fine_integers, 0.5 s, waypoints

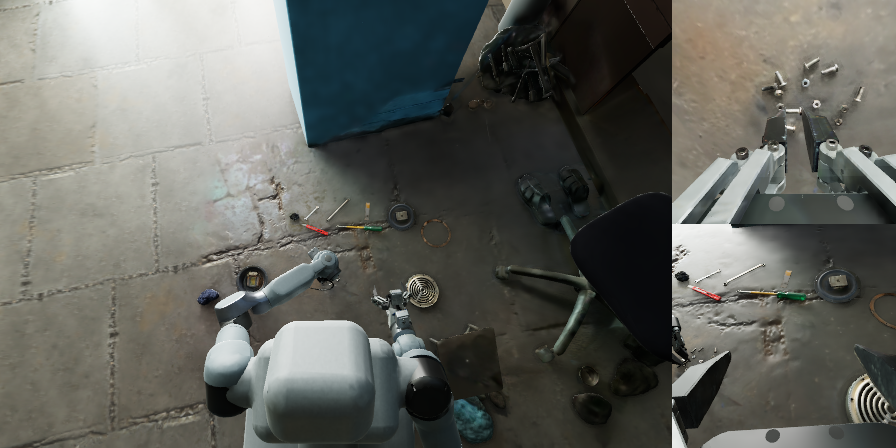R 296 -216 228, 80 11 -59, 14 -99 2, 101. L 353 20 30, 0 1 -100, 63 -77 0, 13. Camera 77 -24 1554, 33 0 -94, 0 -100 0
29564,-21602,22775,-27468,-2143,-14059,10140,35325,1969,2975,-29521,-10559,-115,1343

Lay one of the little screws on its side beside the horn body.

29564,-21602,22775,-27468,-2143,-14059,10140,30677,15606,3009,-25015,-18880,-36,998
